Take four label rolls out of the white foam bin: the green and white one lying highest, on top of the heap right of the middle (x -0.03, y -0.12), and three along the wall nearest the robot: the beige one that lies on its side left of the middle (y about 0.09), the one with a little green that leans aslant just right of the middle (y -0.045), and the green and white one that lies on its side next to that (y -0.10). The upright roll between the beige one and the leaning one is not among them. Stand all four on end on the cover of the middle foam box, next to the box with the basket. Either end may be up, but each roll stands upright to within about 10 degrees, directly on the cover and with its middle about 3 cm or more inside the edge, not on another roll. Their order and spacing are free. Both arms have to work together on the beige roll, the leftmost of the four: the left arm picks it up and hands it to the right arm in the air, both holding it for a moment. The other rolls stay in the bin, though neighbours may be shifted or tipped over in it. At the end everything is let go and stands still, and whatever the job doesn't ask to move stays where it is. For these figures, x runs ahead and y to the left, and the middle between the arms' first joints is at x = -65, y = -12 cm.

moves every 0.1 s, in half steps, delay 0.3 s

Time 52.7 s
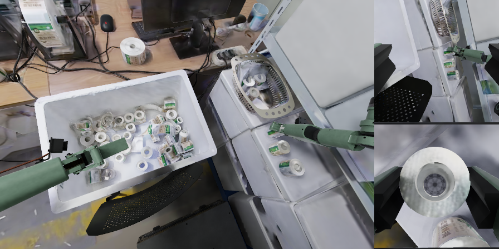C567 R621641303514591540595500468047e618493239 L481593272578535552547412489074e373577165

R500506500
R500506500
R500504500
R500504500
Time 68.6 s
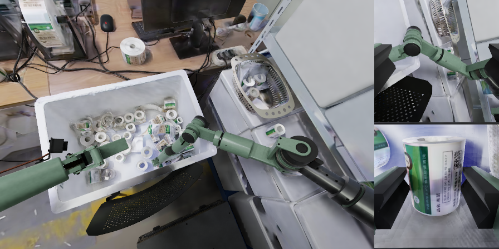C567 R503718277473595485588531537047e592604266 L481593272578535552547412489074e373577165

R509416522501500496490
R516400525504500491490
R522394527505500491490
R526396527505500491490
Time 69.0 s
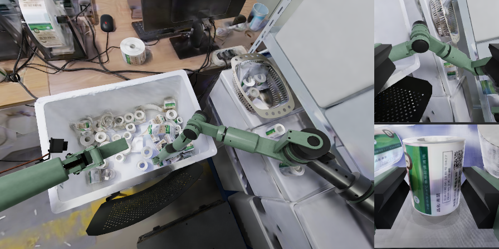C567 R504708278474595485588530537047e594597270 L481593272578535552547412489074e373577165

R531396525504500489490
R536400524504500489490
R542400520505500491490
R544400519505500491490
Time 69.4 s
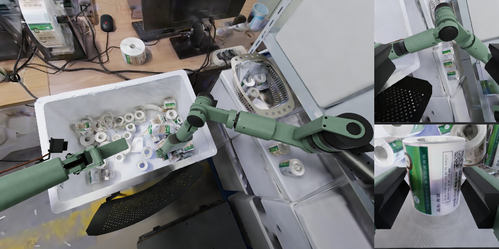C567 R509687284481597488590522538047e596581276 L481593272578535552547412489074e373577165

R549404518504500489490
R550404515504500489490
R553406512504500489490
R554408510504502491490
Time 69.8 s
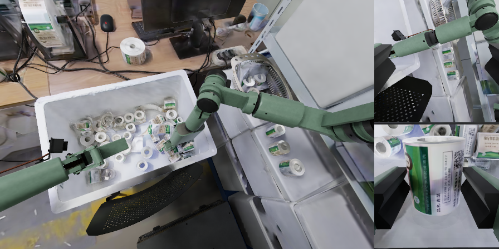C567 R519666287489599491591513538047e601565278 L481593272578535552547412489074e373577165

R560410505504500491490
R561408502506500489490
R562410500506500489490
R565412497504500491490
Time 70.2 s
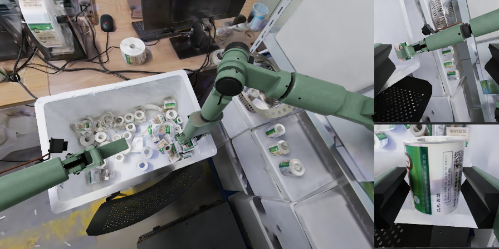C567 R531646289498600494592505538047e607551279 L481593272578535552547412489074e373577165

R537450499
R508486501
hold
hold
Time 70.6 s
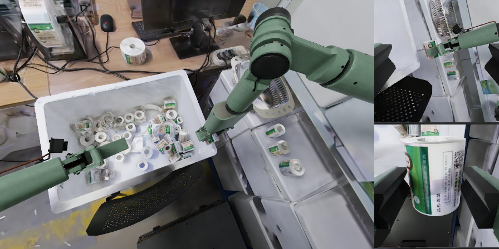C567 R544628289505600497592497538047e614538278 L481593272578535552547412489074e373577165

R509508469496488492490e488500493
R542522390490458470490e457498477
R593526309482422446490e423498454
R653512280472398426490e402498436
R701476306471388408490e392500417
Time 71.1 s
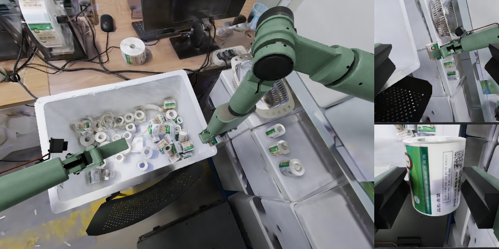C567 R547629283511599495588492546047e612537276 L481593272578535552547412489074e373577165

R710434367473390400490e396504407
R680406425478404404490e409508408
R625402470485428420490e433508423
R567432493491456450490e461506451
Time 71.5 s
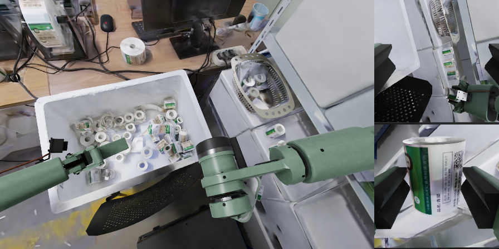C567 R582627242566574508518474595046e593537263 L481593272578535552547412489074e373577165

R520474497498484482490e486502482
R504496500
hold
hold
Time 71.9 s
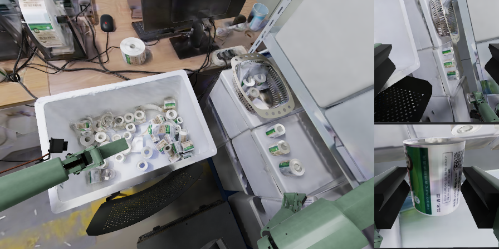C567 R605611235584538537464489593046e580539249 L481593272578535552547412489074e373577165

hold
R507510505501502496490e498512506
R525538514501506485490e490546515
R550570525501506475490e484586526
R575590533504506467490e482618530
R591596532504504461490e484638526
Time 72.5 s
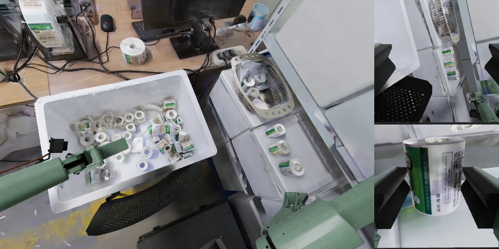C567 R607612236586535537464489593046e579542250 L481593272578535552547412489074e373577165

R596592528502498460490e490642515
R592576524503494465490e496630505
R573558515502494473490e501606498
R546534509500496483490e500566496
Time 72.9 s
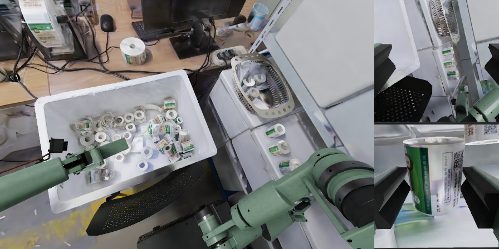C567 R623631243593512535465495594046e576565255 L481593272578535552547412489074e373577165

R517514500498498493490e499526497
R503502499
hold
hold
